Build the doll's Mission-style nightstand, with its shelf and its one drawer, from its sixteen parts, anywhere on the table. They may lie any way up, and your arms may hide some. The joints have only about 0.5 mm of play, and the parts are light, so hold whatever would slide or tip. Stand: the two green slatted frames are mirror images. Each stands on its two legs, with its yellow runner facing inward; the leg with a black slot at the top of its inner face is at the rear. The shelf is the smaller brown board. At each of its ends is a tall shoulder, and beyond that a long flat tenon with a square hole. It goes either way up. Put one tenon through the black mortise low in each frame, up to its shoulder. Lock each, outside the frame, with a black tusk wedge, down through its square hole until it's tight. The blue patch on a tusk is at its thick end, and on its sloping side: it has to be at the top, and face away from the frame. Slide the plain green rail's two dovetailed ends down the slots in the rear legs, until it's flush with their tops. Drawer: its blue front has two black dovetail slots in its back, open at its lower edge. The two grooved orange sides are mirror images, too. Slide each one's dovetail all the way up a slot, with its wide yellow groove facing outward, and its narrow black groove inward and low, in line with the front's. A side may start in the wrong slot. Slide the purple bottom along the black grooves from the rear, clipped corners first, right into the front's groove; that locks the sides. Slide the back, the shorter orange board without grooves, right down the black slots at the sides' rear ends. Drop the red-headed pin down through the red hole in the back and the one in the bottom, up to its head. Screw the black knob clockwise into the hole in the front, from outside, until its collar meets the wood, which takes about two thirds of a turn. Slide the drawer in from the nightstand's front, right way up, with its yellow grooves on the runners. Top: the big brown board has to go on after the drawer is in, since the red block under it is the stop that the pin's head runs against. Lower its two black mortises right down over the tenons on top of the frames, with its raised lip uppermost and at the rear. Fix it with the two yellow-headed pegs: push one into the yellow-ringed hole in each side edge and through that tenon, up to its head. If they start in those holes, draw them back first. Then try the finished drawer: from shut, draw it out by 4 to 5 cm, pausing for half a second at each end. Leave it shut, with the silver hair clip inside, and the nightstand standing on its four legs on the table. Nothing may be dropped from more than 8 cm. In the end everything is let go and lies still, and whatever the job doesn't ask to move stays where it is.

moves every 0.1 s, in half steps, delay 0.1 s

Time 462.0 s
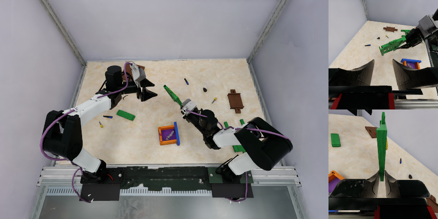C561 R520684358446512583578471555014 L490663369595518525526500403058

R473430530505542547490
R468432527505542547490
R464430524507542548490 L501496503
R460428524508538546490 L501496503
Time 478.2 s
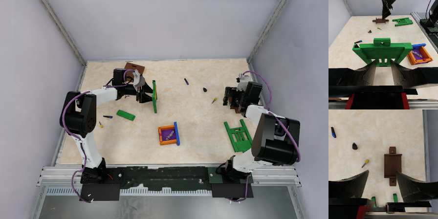C561 R594697375500561579600503498087 L487684373598518499499500400044

R539496521498496496500
R525494519501494496500
R521496519502494497500
R519496518502494497500
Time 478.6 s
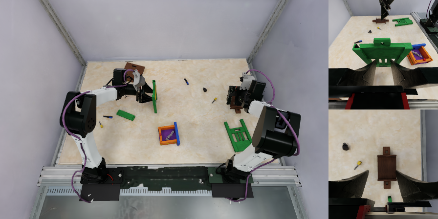C561 R599700377501564576600502497087 L487684373598518499499500400044

R522496517504494498500
R521492519505494496500
R522490522505494496500
R520488523507494497500
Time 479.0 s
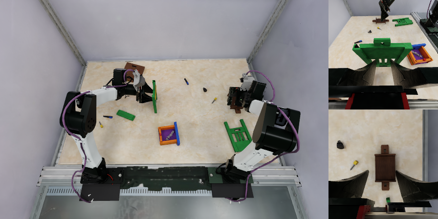C561 R601704377501567574600502497087 L487684373598518499499500400044

R519482522508494496500
R514480519508494496500
R512476518509494497500
R509474518509494497500
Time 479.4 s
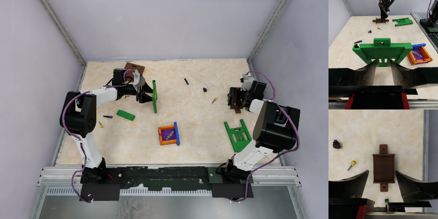C561 R602705378501567574600502497087 L487684373598518499499500400044

R509474518509494497500
R511474519509494497500
R510478517509496497500
R507484512507498497500
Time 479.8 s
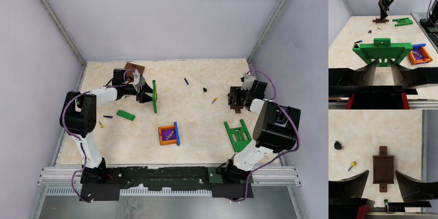C561 R603703379500565576600502498087 L487684373598518499499500400044

R501492506
R499496504
R501496503
R501496503
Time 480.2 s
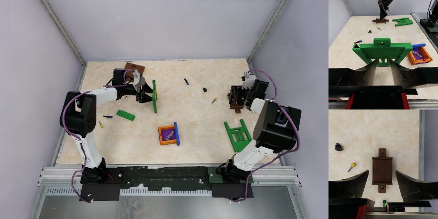C561 R604702380500565576600501499087 L487684373598518499499500400044

hold
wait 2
R500510500
R499518497
R499526497
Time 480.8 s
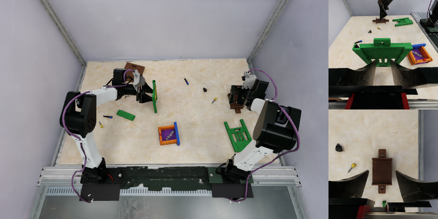C561 R604701381500564577600501499087 L487684373598518499499500400044

R499530494
R498538489
R496540485493500503500
R494544484493500503500
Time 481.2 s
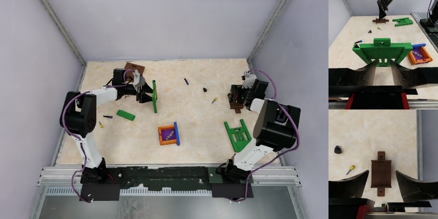C561 R604702382501562579600500499087 L487684373598518499499500400044

R493546481493500503500
R493544481493500503500
R493536481493500503500
R492528483493500503500
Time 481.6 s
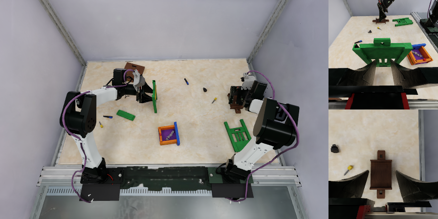C561 R604705382501562578600500499087 L487684373598518499499500400044

R492526483493500503500
R493526481493500503500
R493526481493500503500
R494524484493500503500
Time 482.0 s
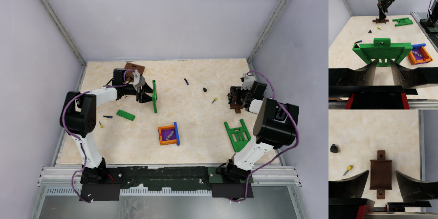C561 R604706382501562578600500499087 L487684373598518499499500400044

R495518489
R498508496
hold
hold
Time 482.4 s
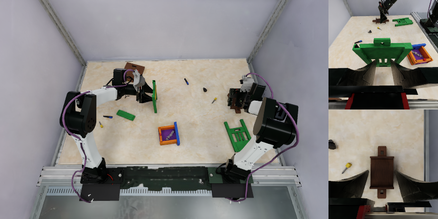C561 R604708380500564577600501499087 L487684373598518499499500400044

hold
R498500499500500500473
R498500499500500500473
R498500499500500500480
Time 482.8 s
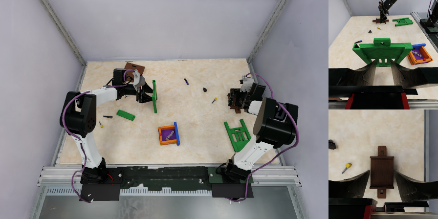C561 R604708380500564577600501499072 L487684373598518499499500400044

R501500498500500500489
R501500498500500500489
R500500500500500500489
R498482499
R499466497
R499450497
R499434497
R501436503
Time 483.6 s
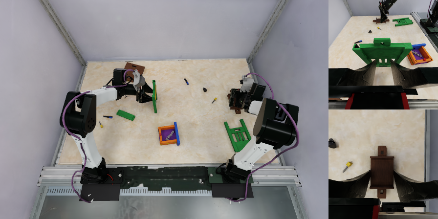C561 R603707378499566575600502499072 L487684373598518500499501400044

R504442512
R504452515507500497490
R506460513
R507460514507500497490
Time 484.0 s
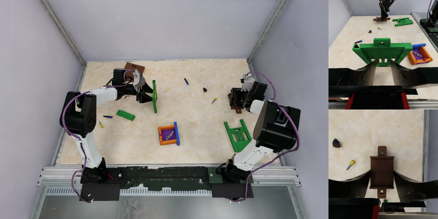C561 R603705378499567574600502499072 L487684373598518500499501400044

R508458517507500497490
R508460517508500496490
R506468513507500497490
R502486504
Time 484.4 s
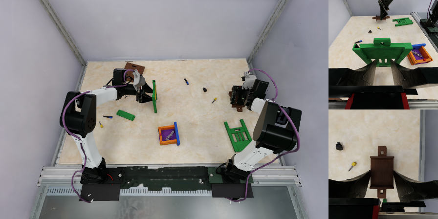C561 R604700380500564577600501499072 L487684373598518500499501400044

hold
R498508496
R498506499
R500506500
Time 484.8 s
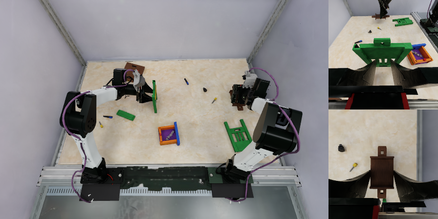C561 R604699380500564577600501499072 L487684373598518500499501400044

R500504500
R500504500
R500504500
R500504500
R500504500
R500504500
R479488498500490500490 L501514498
R461472498500480500490 L503526499
R431464495498464499490 L501526498
R410456495501454498490 L501524496
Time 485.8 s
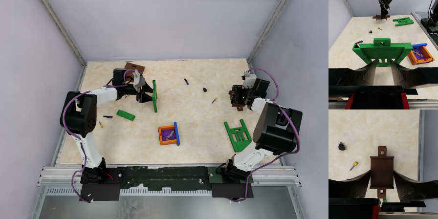C561 R601699379496566575600501504072 L488685374598517500499503400044

R394456496503446499490 L498518492
R390468491503442499490 L498514492
R391480490500442500490 L497514491
R391486487500442500490 L498516489494500501490
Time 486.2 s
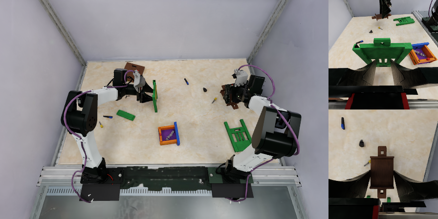C561 R587695379478565573596500529072 L488685375598517500500503400044

R389484486502442501490 L498516489494500501490
R389484486502442501490 L499514490
R389486486502442501490 L499508494
R389488486501442503490
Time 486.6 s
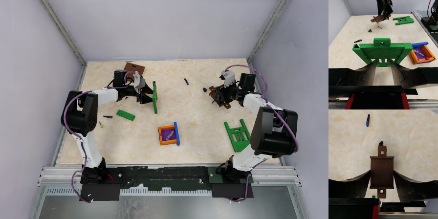C561 R572693378460565564585500553072 L487687373598518500500501400044

R418494486499458502490
R419506484496458502490
R415516479493456503490
R428516481493464503490
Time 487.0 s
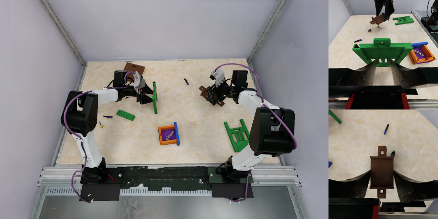C561 R561691378449564558574497568072 L487687373598518500500501400044

R417514480493460503490
R414512478493456503490
R429512484493464503490
R417514480493460503490
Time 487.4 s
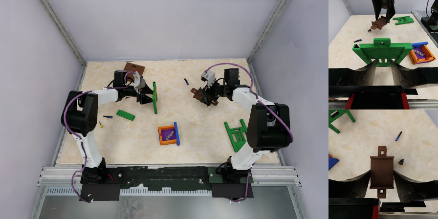C561 R551691377440564548560497580072 L487687373598518500500501400044

R414518474491458503490
R426514477491464503490
R417514476492458504490
R415516472491458503490
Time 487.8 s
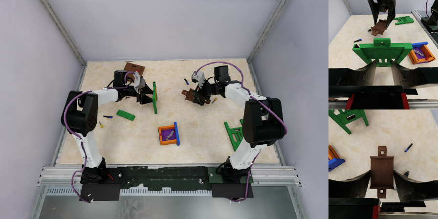C561 R540692377433565536545497589072 L487687373598518500500501400044

R426516474491462503490
R415518472491460503490
R413520468491458503490
R424518470491462503490
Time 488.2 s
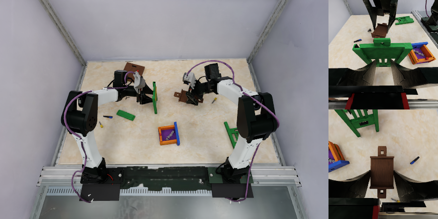C561 R528693376428565523527496596072 L487687373598518500500501400044

R429518469491466503490
R440518467489472502490
R445516470489474502490
R444516472489476502490
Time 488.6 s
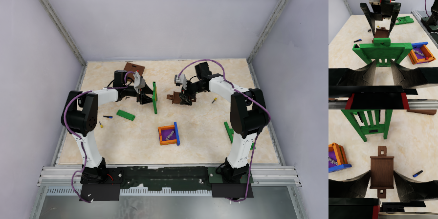C561 R520694376425565514515496599072 L487687373598518500500501400044

R457514471489480502490
R462516470488484504490
R468516472486488503490
R468514476488490504490
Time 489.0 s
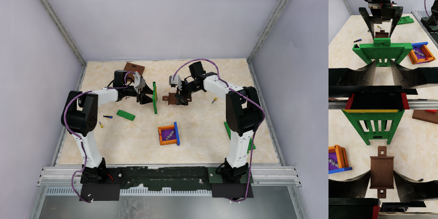C561 R514695375425565508507496600072 L487687373598518500500501400044

R468514476488490504490
R469514474489490502490
R470514477489490502490
R470514477489490502490
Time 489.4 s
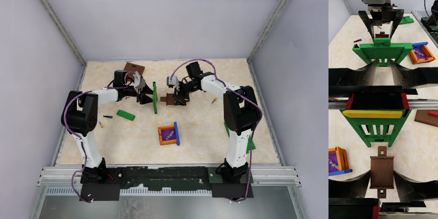C561 R510695375424565506505496600072 L487687373598518500500501400044

R477514477487492501490
R485514476487494501490
R490512476487494501490
R491512477489494502490
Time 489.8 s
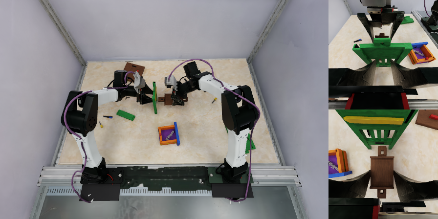C561 R509696375424565505503496600072 L487687373598518500500501400044

R491512477489494502490
R491512477489494502490
R492512480489496502490
R491508484492496502490
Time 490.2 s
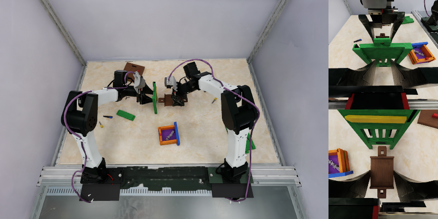C561 R508697374424565503502498600072 L487687373598518500500501400044

R494502491
R498498496
hold
hold
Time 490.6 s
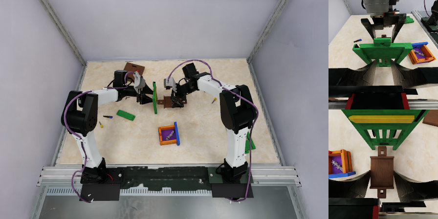C561 R507697372424565500501501600072 L487687373598518500500501400044

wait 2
L507500497500502500490
L512500493
L512500493
L514500490500504500490
L519500486500506500490
L519500486500506500490
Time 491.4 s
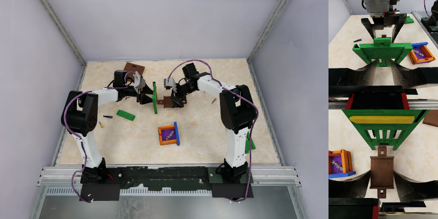C561 R507697372424565499500501600072 L487687373598518500500500400044

L523500484500508500490
L523500484500508500490
L518500488500506500490
L514498490
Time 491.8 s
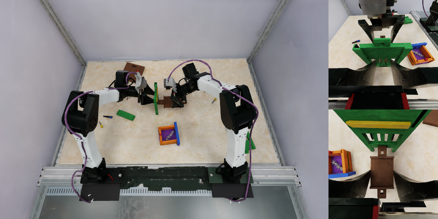C561 R507697372424565499500501600072 L489687372598518498498500400044

L514498490
L514498490
L513500492
L509498494
